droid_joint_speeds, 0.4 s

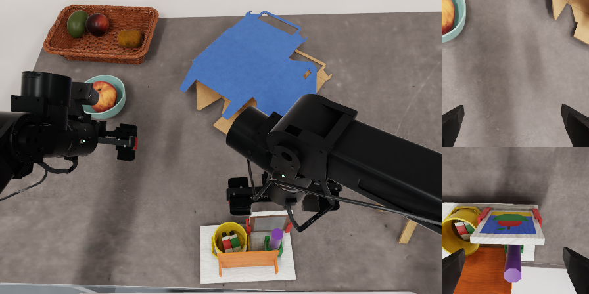R joints 51 96 85 -77 0 48, 200 -64 151, 2 4 -100, 5 -100 -4, 86. L joints -8 76 63 -43 7 1, 334 238 166, 50 -19 -84, -20 -97 10, 87. Camera -1 1 710, 50 5 -87, 0 -100 -5

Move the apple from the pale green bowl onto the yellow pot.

[-0.64, -1.05, -0.88, 0.64, -0.02, -1.04, 0.02, 0.25, 1.18, 1.12, -0.32, -0.15, -0.67, 0.00]
